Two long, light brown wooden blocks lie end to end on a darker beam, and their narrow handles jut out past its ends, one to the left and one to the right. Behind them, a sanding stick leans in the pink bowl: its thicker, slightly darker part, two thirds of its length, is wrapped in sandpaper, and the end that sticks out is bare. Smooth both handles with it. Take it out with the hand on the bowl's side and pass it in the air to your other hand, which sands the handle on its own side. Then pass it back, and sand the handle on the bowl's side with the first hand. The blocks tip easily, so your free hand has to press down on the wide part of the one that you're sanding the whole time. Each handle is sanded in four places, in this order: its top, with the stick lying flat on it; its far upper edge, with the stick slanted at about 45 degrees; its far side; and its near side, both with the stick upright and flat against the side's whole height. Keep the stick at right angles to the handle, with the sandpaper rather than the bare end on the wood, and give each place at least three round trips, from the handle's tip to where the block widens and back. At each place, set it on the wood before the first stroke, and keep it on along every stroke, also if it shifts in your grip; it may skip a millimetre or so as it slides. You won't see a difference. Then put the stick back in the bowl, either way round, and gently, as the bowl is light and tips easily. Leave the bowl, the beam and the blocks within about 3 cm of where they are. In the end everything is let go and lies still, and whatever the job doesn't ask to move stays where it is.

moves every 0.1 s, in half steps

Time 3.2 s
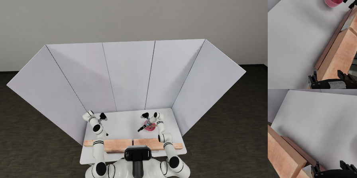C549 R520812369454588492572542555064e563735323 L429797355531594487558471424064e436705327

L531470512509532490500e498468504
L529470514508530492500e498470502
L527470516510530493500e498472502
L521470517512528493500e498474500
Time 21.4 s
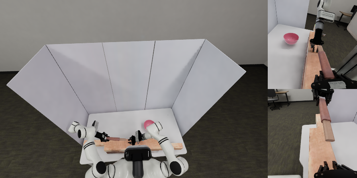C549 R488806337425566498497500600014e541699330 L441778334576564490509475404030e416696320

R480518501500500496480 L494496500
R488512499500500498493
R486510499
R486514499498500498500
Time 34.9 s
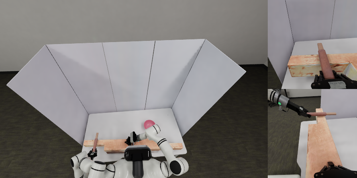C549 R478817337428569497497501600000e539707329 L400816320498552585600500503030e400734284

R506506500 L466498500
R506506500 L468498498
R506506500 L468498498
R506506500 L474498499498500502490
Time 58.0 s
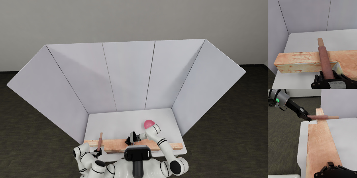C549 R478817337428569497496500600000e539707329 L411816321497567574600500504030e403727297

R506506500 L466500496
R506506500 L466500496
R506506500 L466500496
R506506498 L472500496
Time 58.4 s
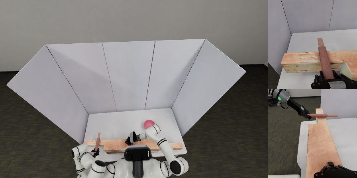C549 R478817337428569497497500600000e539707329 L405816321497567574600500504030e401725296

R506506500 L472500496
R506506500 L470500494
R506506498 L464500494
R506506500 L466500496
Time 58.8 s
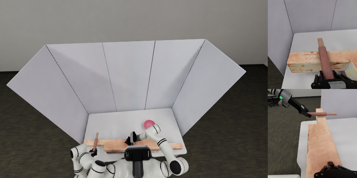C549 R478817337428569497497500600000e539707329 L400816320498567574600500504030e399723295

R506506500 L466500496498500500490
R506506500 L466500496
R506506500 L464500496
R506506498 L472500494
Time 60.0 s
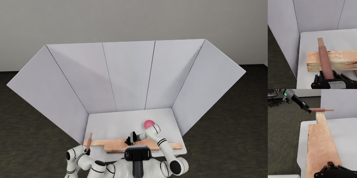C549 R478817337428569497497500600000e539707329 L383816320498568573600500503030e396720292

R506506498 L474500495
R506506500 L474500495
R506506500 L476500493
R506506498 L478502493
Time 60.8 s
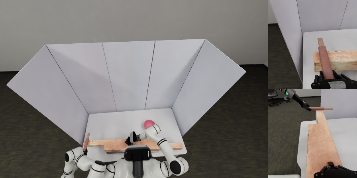C549 R478817337428569497497500600000e539707329 L376816320498568573600500503030e395720289

R506506498 L484500495
R506506498 L486500495
R506506500 L486500495
R506506500 L486500493
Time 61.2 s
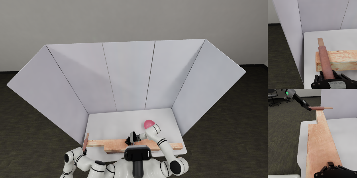C549 R478817337428569497497500600000e539707329 L375816320498568573600500503030e395721289

R506506498 L486500493
R506506498 L488500493
R506506500 L490500495
R506506500 L490500495
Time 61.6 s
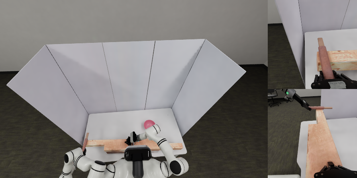C549 R478817337428569497497500600000e539707329 L373816320498568573600500503030e394721288

R506506498 L490500495
R506506498 L490500495
R506506500 L488500495
R506506500 L488500493
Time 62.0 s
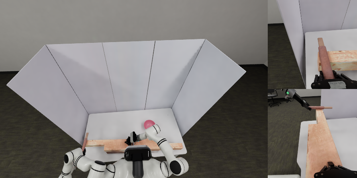C549 R478817337428569497497500600000e539707329 L372816320498568574600500503030e394721288

R506506498 L490500493
R506506498 L490502495
R506506500 L490500495
R506506500 L490500493
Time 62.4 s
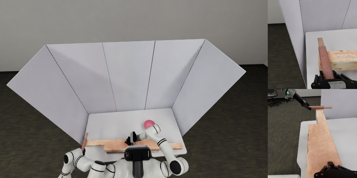C549 R478817337428569497497500600000e539707329 L371816320498568573600500503030e394721287

R506506498 L492500494
R506506498 L492500496
R506506500 L494500496
R506506500 L494500496
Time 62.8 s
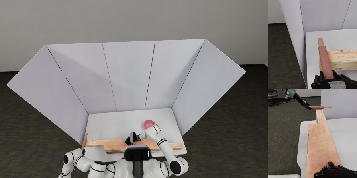C549 R478817337428569497497500600000e539707329 L371816319498568573600500503030e394721287

R506506498 L494500496
R506506498 L494500496
R506506500 L496500496
R506506500
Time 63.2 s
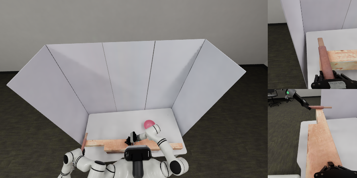C549 R478817337428569497497500600000e539707329 L370816319497568573600500503030e394721287

R506506498
R506506498
R506506500
R506506500
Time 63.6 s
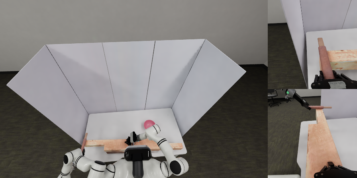C549 R479817337428569497497500600000e539707329 L370816319497568573600500503029e394721287

R506506498
R506506498
R506506500 L504490502496500500490
R506506500 L510480505
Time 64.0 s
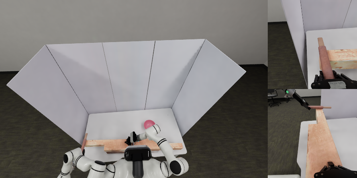C549 R479817337428569497497500600000e539707329 L371815318497570572600500504030e394719289

R506506498 L507482510
R506506498 L503478512490500499490
R506506500 L501474510480500499490
R506506500 L499468524486502501490
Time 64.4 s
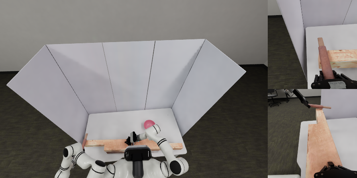C549 R479817337428569497497500600000e539707329 L371811318497577564600500504030e395710296

R506506498 L501472522482502501490
R506506498 L501472518476500499490
R506506500 L502470528482502499490
R506506500 L502474528478504499490
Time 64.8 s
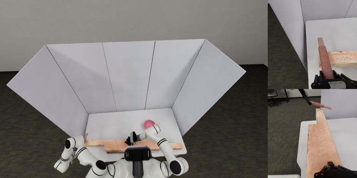C549 R479817337428569497497500600000e539707329 L371807320498587550600500505030e400699305

R506506498 L505476524472502498490
R506506498 L506478528482504501490
R506506500 L508480531482504499490
R506506500 L503480522472502498490
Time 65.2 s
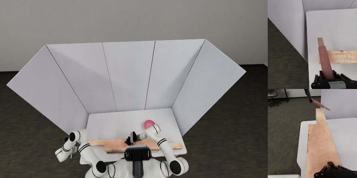C549 R479817337428569497497500600000e539707329 L370803322498595532600500507030e408691313

R506506498 L508484529480508499490
R506506498 L512490529478508499490
R506506500 L507488520470504498490
R506506500 L512490529472508498490
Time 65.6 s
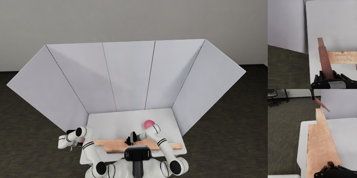C549 R479817337428569497497500600000e539707329 L370799326498599514600501507030e416690319

R506506498 L515496521472508496490
R506506498 L511502511482506497490
R506506500 L510506503490506497490
R506506500 L506506492494502500490
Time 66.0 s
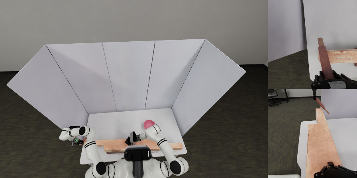C549 R479817337428569497497500600000e539707329 L370799327499600503600501504030e419694321

R506506498 L506506496
R506506498 L506506498
R506506500 L506506500
R506506500 L506504500
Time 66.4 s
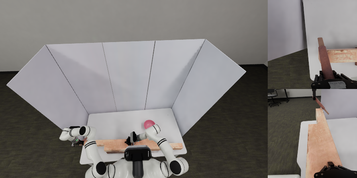C549 R479817337428569497497500600000e539707329 L370800327499600502600501504030e419694321

R506506498 L506502500
R506506498 L518502501
R506506500 L530502502
R506506500 L536502502
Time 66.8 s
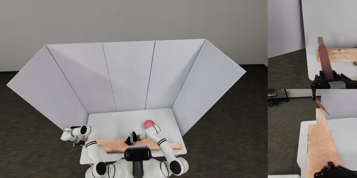C549 R479817337428569497497500600000e539707329 L374800327499600502600501504030e421693323

R506506498 L534500504
R506506498 L534500506498502498490
R506506500 L534500506
R506506500 L534500504
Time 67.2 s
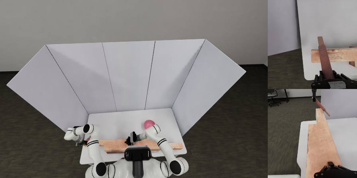C549 R479817337428569497497500600000e539707329 L380800327500600501600500504030e426692324

R506506498 L526500505
R506506498 L526500505
R506506500 L530500506
R506506500 L534500506
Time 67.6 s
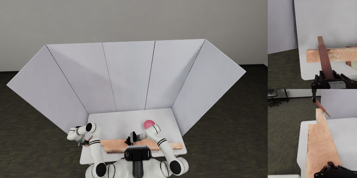C549 R479817337428569497497500600000e539707329 L384800327500600501600500504030e430690326

R506506498 L534502506
R506506498 L532502506
R506506500 L534500506
R506506500 L534500506
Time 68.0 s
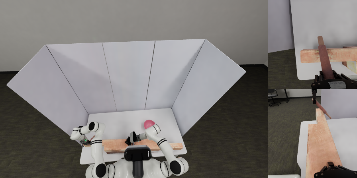C549 R479817337428570497497500600000e539707329 L391800327500600501600500504030e436689327

R506506498 L534500506
R506506498 L524500505
R506506500 L524500505
R506506500 L528500506
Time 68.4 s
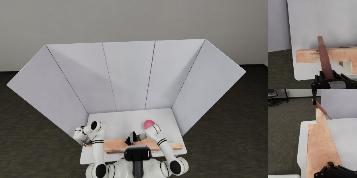C549 R479817337428570497497500600000e539707329 L396800327500600501600500504030e440687328

R506506498 L534502506
R506506498 L532500506
R506506500 L532500504
R506506500 L534500506
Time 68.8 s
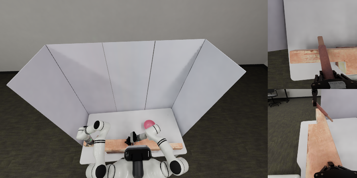C549 R479817337428570497497500600000e539707329 L402800327500600501600500504030e445686328

R506506498 L534500506
R506506498 L532500506498500500490
R506506500 L522500503
R506506500 L524500503
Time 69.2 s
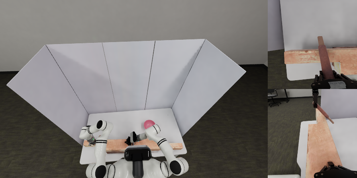C549 R479817337428570497497500600000e539707329 L407800328500600500600500504030e450686328

R506506498 L530500502
R506506498 L534502504
R506506500 L532502504
R506506500 L532500504
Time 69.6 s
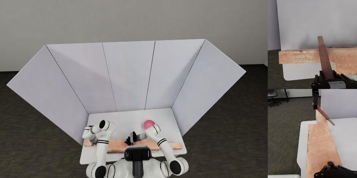C549 R479817337428570497497500600000e539707329 L413800328500600500600500504030e455685328

R506506498 L534500504
R506506498 L532500504
R506506500 L532500504
R506506500 L522500503
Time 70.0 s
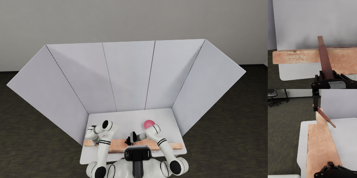C549 R479817337428570497497500600000e539707329 L418800328500600500600500504030e459684327

R506506498 L500502502
R506506498 L480502499
R506506500 L482502497
R506506500 L484500499
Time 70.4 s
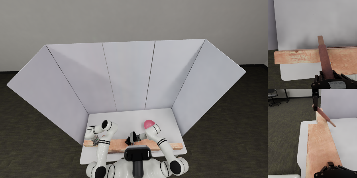C549 R479817337428570497497500600000e539707329 L416800328500600500600500504030e457685327

R506506498 L478500501
R506506498 L470500498
R506506500 L474500499
R506506500 L472500500
